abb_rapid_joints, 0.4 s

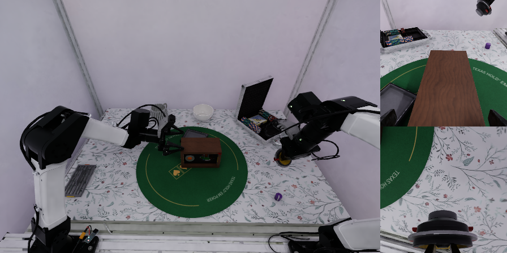R joints 18 73 68 -71 -2 1, 239 -316 180, 24 10 -97, 30 -95 -3, 15. L joints -28 116 64 26 56 22, 364 52 129, 6 -97 -24, -100 -6 0, 94. Camera -167 -1 655, 76 2 -65, 2 -100 0
T_ROB_R: MoveAbsJ [17.9,72.8,68.4,-70.8,-1.9,0.8], vmax, fine, tool0;
T_ROB_R: g_MoveTo 14.7;
T_ROB_L: MoveAbsJ [-28.1,116.1,64.3,25.6,56.3,21.6], vmax, fine, tool0;
T_ROB_L: g_MoveTo 94.2;

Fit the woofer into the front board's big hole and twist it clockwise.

T_ROB_R: g_MoveTo 0.0;
T_ROB_L: MoveAbsJ [-28.7,117.4,61.2,28.7,55.4,22.2], vmax, fine, tool0;
T_ROB_L: g_MoveTo 94.6;
